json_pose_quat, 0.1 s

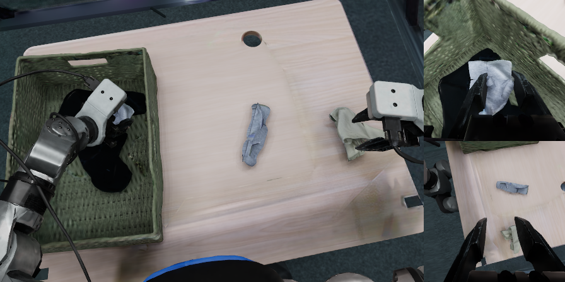R 234 -270 213, 14 55 -83, 97 -26 -1, 40. L 403 118 77, 48 -45 -76, -75 -65 -9, 34. Camera 83 -2 734, 33 -7 -94, -20 -98 0
{"right": {"position": [0.234, -0.270, 0.213], "rotation": [0.183, -0.758, -0.582, -0.232], "gripper": 0.040}, "left": {"position": [0.403, 0.118, 0.077], "rotation": [0.105, 0.845, -0.405, 0.334], "gripper": 0.034}}

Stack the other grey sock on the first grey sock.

{"right": {"rotation": [0.184, -0.757, -0.583, -0.231]}, "left": {"position": [0.386, 0.114, 0.142], "rotation": [0.131, 0.847, -0.404, 0.321], "gripper": 0.000}}
